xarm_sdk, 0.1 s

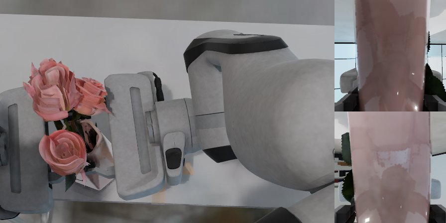R 394 125 181, -19 98 0, -98 -19 1, 77. L 389 153 177, 18 -98 0, 98 18 1, 66. Camera 168 -8 911, 36 1 -93, 4 -100 0
right.set_servo_cartesian([394.2, 124.7, 180.5, 102.2, 89.6, -156.7])
right.set_gripper_position(841)
left.set_servo_cartesian([389.0, 152.8, 177.5, 72.5, 89.2, -6.9])
left.set_gripper_position(721)

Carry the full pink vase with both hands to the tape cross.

right.set_servo_cartesian([394.2, 123.7, 178.4, 26.3, 89.9, -232.1])
right.set_gripper_position(846)
left.set_servo_cartesian([389.0, 152.5, 177.6, 72.3, 89.1, -7.2])
left.set_gripper_position(658)
